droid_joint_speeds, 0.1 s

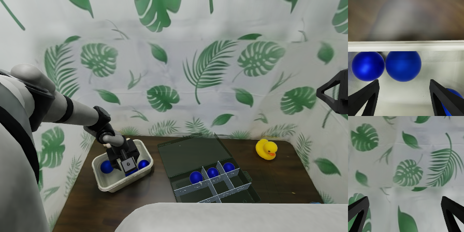R joints 50 71 126 -141 10 -68 -73, 319 -259 516, 79 -2 -61, 2 100 0, 89. L joints -65 31 -109 -54 -20 -35 -27, 413 246 84, -13 -10 -99, -52 86 -2, 60. Torso joints 720. Base. Camera 62 60 708, 71 0 -71, 1 -100 0

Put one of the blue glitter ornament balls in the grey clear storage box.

[0.00, 0.00, 0.00, 0.00, 0.00, 0.00, 0.00, 0.01, 0.26, -0.14, 0.06, 0.23, -0.13, 0.00, 0.10, 0.32, 0.000, 0.000, 0.000, 0.00]
